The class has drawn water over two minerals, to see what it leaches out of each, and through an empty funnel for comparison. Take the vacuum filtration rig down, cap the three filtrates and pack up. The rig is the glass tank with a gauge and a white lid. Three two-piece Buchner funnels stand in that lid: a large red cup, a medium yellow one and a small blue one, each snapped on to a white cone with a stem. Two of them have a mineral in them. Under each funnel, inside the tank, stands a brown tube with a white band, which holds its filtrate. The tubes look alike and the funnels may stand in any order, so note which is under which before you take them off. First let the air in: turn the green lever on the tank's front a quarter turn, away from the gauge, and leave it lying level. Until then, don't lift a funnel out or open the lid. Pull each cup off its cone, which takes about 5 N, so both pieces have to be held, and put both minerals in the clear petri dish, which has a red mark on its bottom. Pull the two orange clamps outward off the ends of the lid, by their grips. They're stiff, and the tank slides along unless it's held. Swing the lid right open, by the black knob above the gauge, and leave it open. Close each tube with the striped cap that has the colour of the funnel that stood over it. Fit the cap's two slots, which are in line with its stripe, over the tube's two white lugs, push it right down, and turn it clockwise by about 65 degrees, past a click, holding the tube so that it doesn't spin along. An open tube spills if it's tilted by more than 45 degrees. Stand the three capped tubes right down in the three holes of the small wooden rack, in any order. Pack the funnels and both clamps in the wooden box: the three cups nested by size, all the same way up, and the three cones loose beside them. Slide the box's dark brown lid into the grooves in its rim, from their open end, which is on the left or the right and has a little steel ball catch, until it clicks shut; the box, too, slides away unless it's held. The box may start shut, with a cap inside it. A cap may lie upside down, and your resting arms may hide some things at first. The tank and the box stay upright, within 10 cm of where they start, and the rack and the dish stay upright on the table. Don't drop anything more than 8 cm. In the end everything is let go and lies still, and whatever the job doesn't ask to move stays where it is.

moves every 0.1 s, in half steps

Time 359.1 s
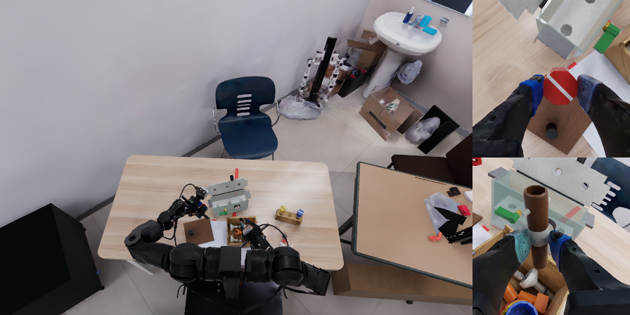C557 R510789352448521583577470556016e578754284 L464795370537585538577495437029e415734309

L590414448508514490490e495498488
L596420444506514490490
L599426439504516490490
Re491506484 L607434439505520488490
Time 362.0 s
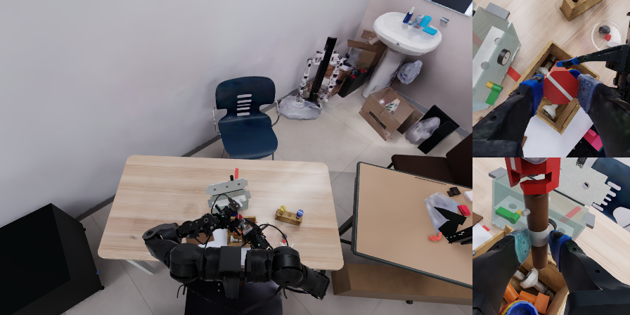C557 R510789352448521583577470556016e576755281 L507774350558571539563491423029e426747316

L506516502
L506522500
L506522502
L506524504
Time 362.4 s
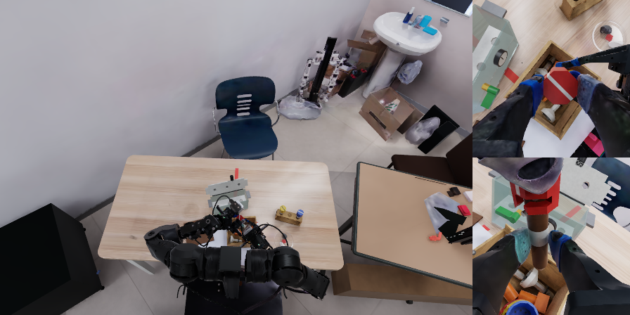C557 R510789352448521583577470556016e576755281 L508777350558571539563491423029e426748316

L506524504
L502518504
L502512502
L500506502
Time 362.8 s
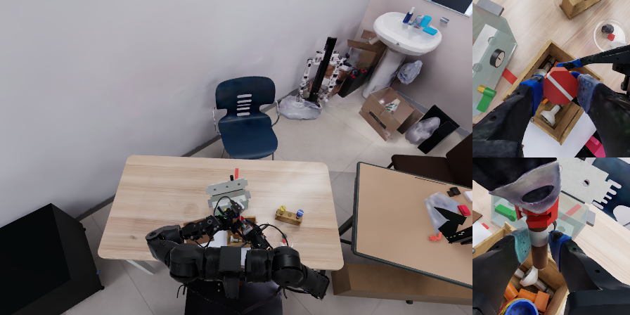C557 R510790352449522583577470556016e576755281 L509780351558571539563491423029e427749315

L500504502
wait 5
R498498500500494500490 L498500502502506502490
R498496500498490500490 L496500504504510502490
R496494500496480498490 L496498504506520504490
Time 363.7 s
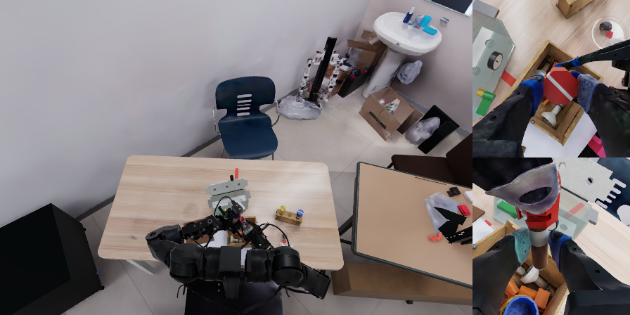C557 R510790352447524581576470558016e577754281 L510781350560571537560492420029e427749315

R496494502494474498490 L496496504510526504490
R496492502494470498490 L496496504510528504490
R498494502494470496490 L496500502510528506490
R498494502494470496490 L496500504510528506490
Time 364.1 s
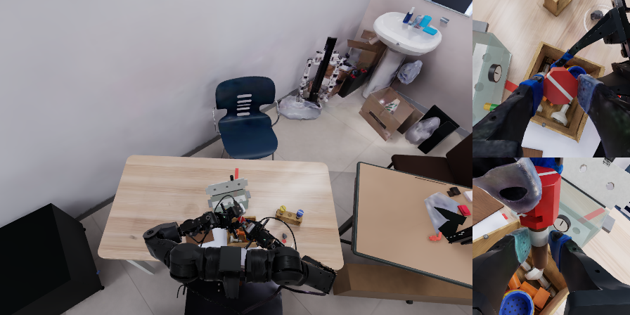C557 R510791351431530566560473575016e582750286 L510781350565571528540499408029e425746317

R498494502494472498490 L496498504510530506490
R498494502494472498490 L496498504510530504490
R498494502492472498490 L496498506512528503490
R498494502492470498490 L496498506512528505490
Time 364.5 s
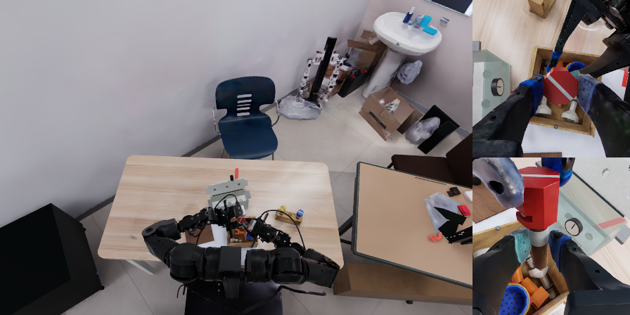C557 R510791351420536549542476587016e584747291 L510781349569571518519506402029e425744318

R498494502492472500490 L496498504510528506490
R498494506494480500490 L496498504508522504490
R498496504496486500490 L496500504506516504490
R498496504498494502490 L498500504504508504490
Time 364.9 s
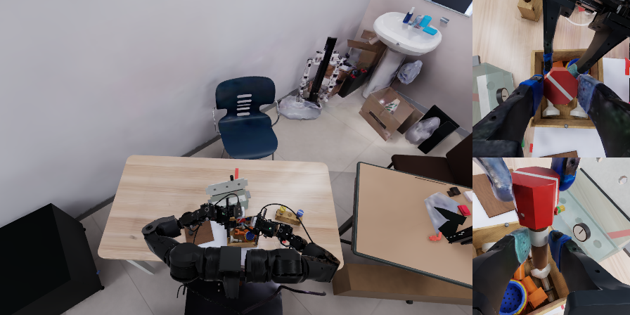C557 R510790351415538536530478593016e585747294 L510780349570571511505510401029e425743320

R498496504 L498500504
R498496500
R498496500
R498496500
R498496500
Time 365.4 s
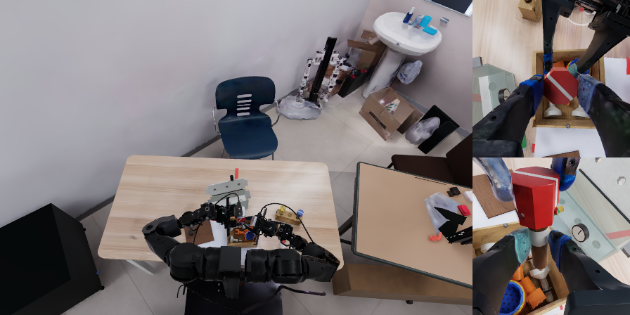C557 R510790352415538536530479593016e585747295 L510780350570571511505511401029e425742321

L496502502
hold
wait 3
L498502500500498500518
L498502500500498500518
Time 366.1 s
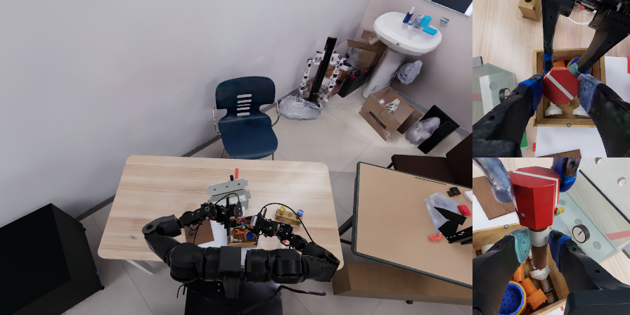C557 R509789351414536536530479593016e585747295 L509781350569572511504512401037e425742321

L500500500500500500515
R508514504500502494490 L506492500
R506512504 L506492500
R504508502 L504494500
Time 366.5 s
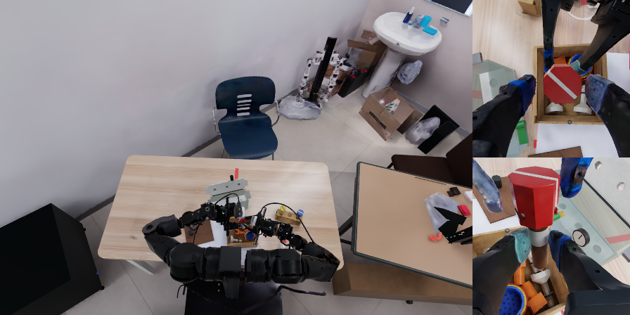C557 R509789351414536536530479593016e584747295 L509781350568573511504512401045e425742321

R502504500 L504496500
L498484498
L494470498
R506502502500504500490 L470474497504490498500
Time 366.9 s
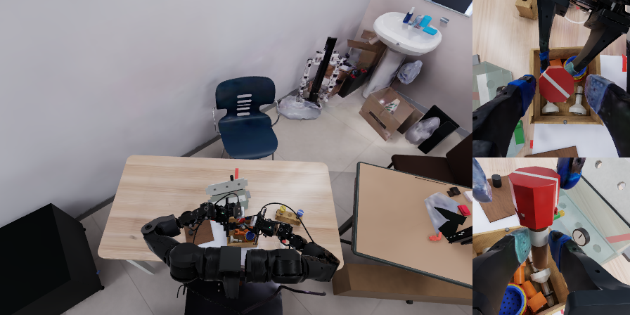C557 R509789351414536536530479593016e585746294 L508778349569572511505510401045e423741319

R510502504500506500490 L450484500506482496500
R542502508502530506490 L418526494502468492500
R575504515505552512490 L399562490500458490500
R599510512503564514490 L383588483494452492500
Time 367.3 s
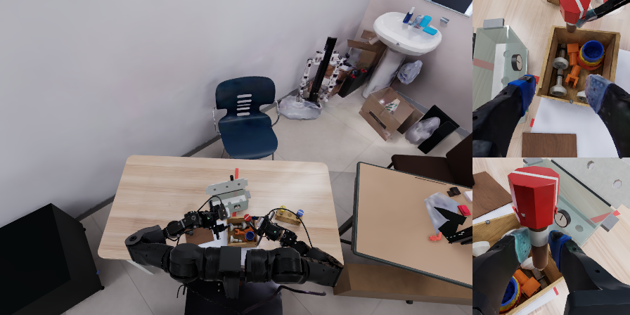C557 R519790354424531557553480582016e586744289 L493782350570565531529513405045e414734306

R605510513505568516490 L385592477494454490500
R609510513505570516490 L381596479494452492500
R611512513503570516490 L381594479494452492500
R613510513505572516490 L383590479494454492500
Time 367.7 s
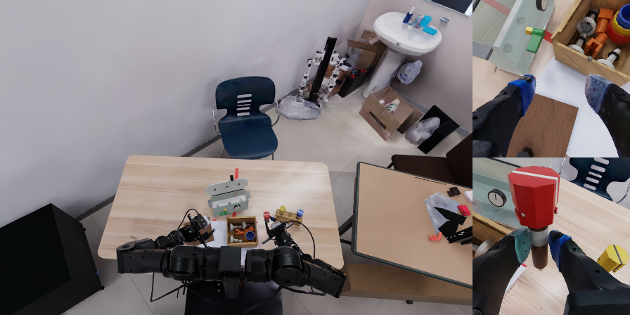C557 R541792357458522588588486545016e586743281 L472798348562558552559508420045e410729297

R611508513505572516490 L383590479496454490500
R611510513505572516490 L383590481496452490500
R611508515507572516490e456540460 L387592481496454490500e515550471
R595510520507562514490e453544474 L411574484496464492500e517548473
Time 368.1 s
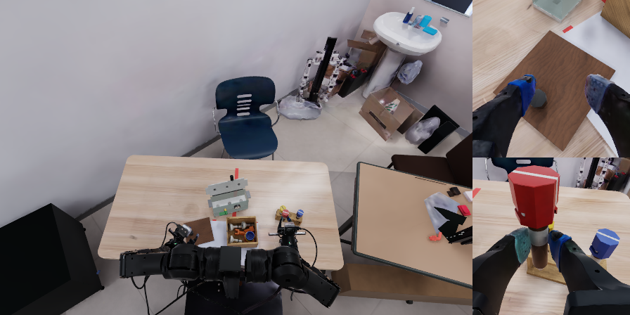C557 R559793360498517599600495503016e581748275 L453812346550555567579503439045e411734293

R583512524504552510490 L429556487498470494500
R550518538502526504490 L468528491500484496500
R522520551502508502490 L490512494498494498500
R510518546
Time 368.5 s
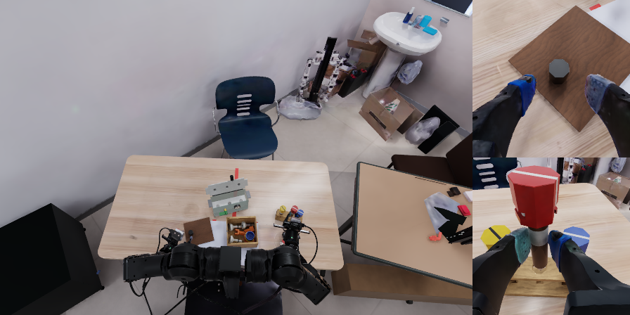C557 R571797367520515597598500480016e575755277 L444819344542555572587500450045e413738291

R506514534
R503506518
R500502506
hold
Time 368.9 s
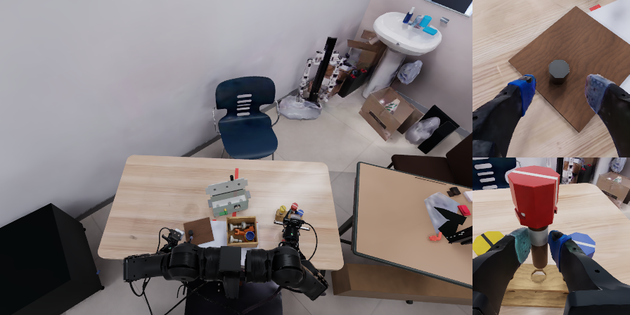C557 R572799370520515597598500480016e574757280 L444819345542555572587500450045e413738291

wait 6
R500502502 L504508506
R498506502 L507514512
R498510502 L511526522
R498510500500500502490 L512532534
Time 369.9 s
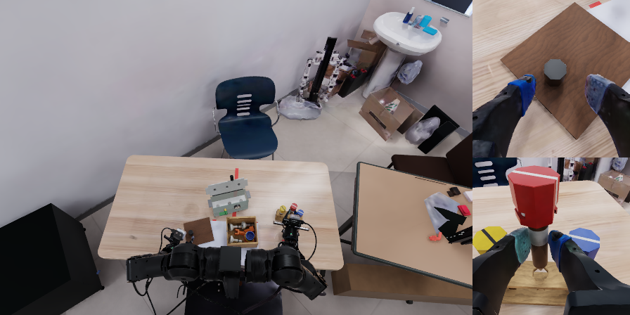C557 R571801371520516597598500480016e573758280 L446823346542555572587498451045e415742291

R500510500 L511530530
R500510502 L507522524
R502520502 L503510514
R502530500 L500502508
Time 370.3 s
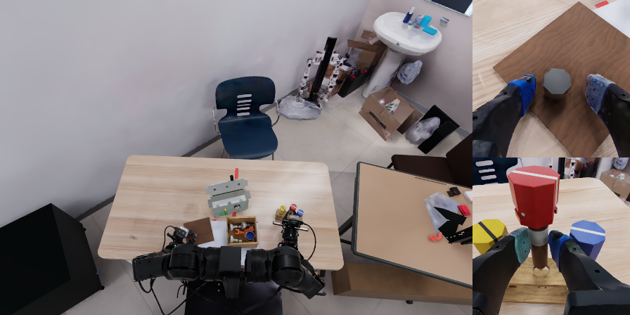C557 R571804371519516597598501480016e571759282 L448826349542554573587498451045e418747293

R502538498 L498500506502500504460
R502538500 L498500506502500504460
R502536502 L498498504500500502468
R502534500 L498496504500500502479
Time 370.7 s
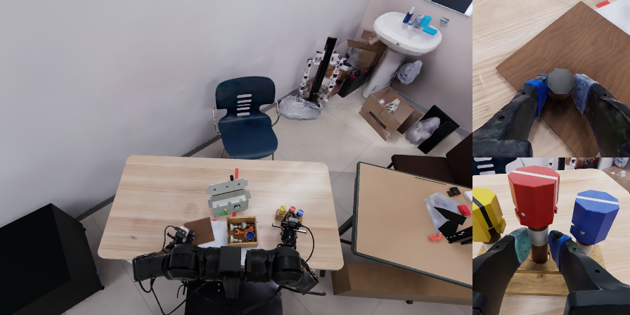C557 R571811371519516597598501480016e567762285 L448826350542555573587499451022e418746293

R502524500 L496470504502500502479
R504514500 L494444502502500502479
R502504500 L511428479500508502490
L530428457498516502490
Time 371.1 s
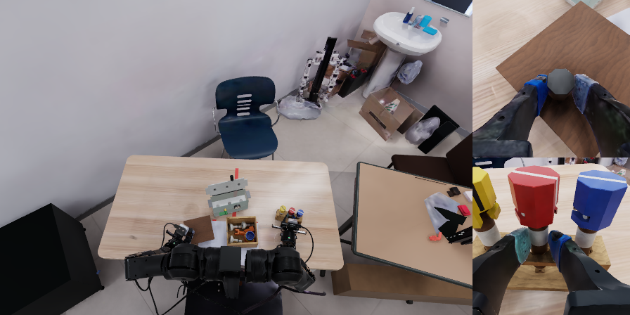C557 R571814371520516597598501480016e565763287 L449816349543555572585501448022e414739292

L558436451498528502490
L570444457498534504490
L562462493500524502490
L545478530502512500490
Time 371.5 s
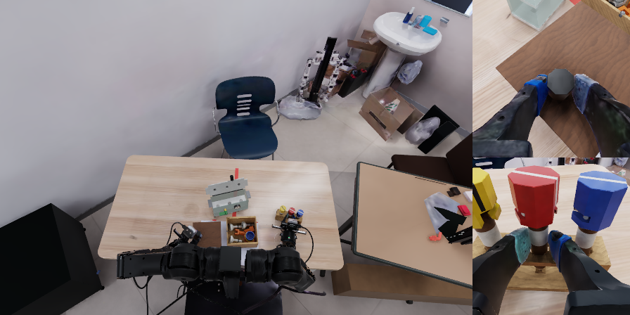C557 R571814371520516597598501480016e565763287 L460808343554558562575501434022e411731292

L527490533
L521492521
L510498506
L506496504
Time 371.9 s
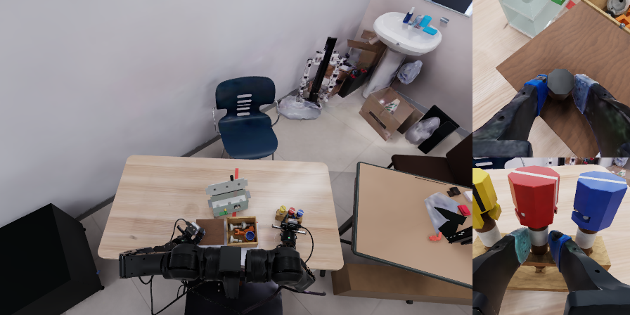C557 R571814371520516597598501480016e565763287 L463807346555557561574501433022e411733293

L502496504
L502496504
L502496504
L502496502
L500498502
hold
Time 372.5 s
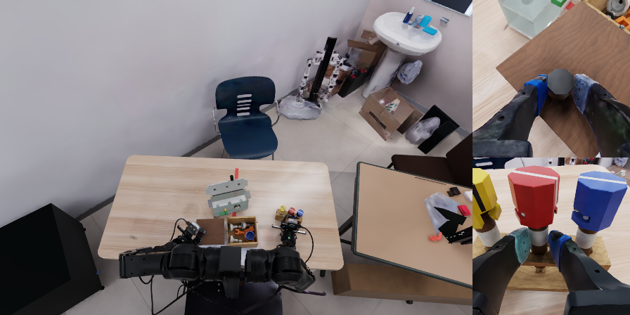C557 R571814371520516597598501480016e565763287 L464807346555556562574501433022e411733293

hold
R500500500500500500514
R500500500500500500509
R502500500500500500507
hold
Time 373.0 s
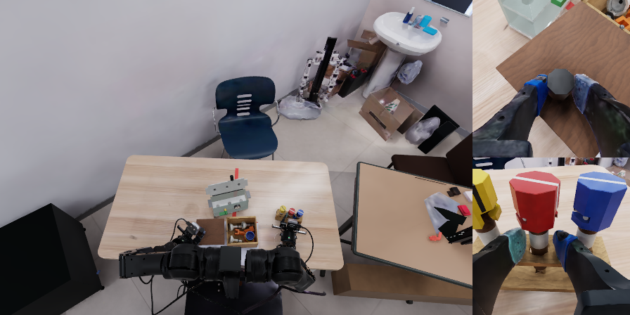C557 R571814371520516597598501480025e565763287 L464807346555556562574501433022e411733293

hold
hold
R499498486
R499494470
R486490447500494500500
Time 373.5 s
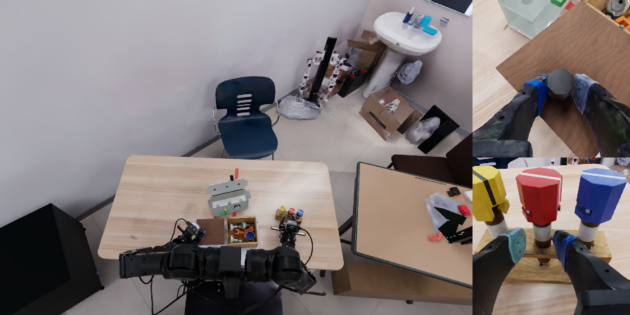C557 R569813367518516597598502482025e566762284 L464807346555556562574501433022e411733293

R479488433498488498500
R453488444498464500500
R432486463498440500500
R425484473500428500500
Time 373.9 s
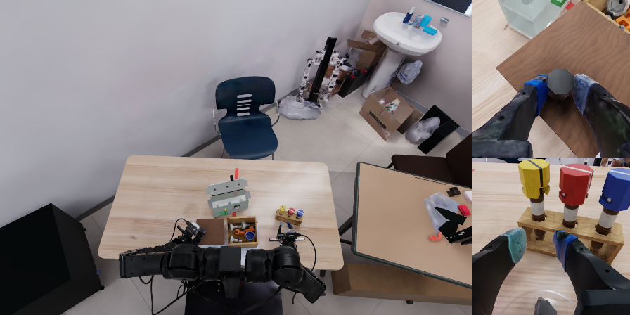C557 R560811358489516598599501511025e573757278 L464807346555556562574501433022e411733293

R425484475500428498500
R425486477500428498475
R429484479500428498475
R431486479500428498488
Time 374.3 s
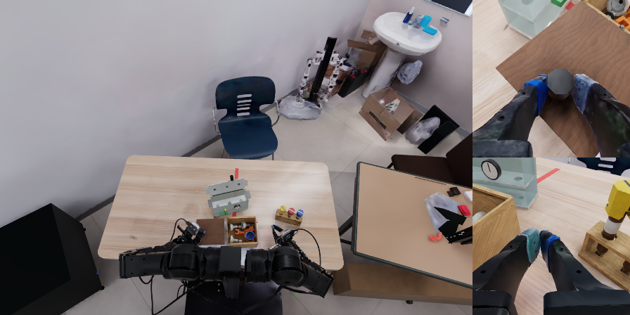C557 R544808353442517580581501559000e579753284 L464807346555556562574501433022e411733293

R431486479500428498500
R445488486500444498500
R464490494502460498500
R484494495502480500500
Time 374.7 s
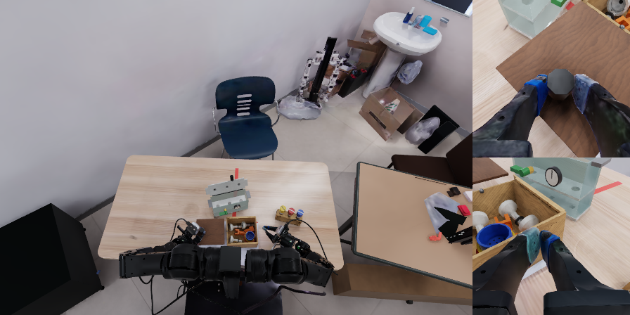C557 R533805350418517554555500584000e580752291 L464807346555556562574501433022e411733293

R496498500500494500500
hold
hold
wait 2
R496508500 L502500502
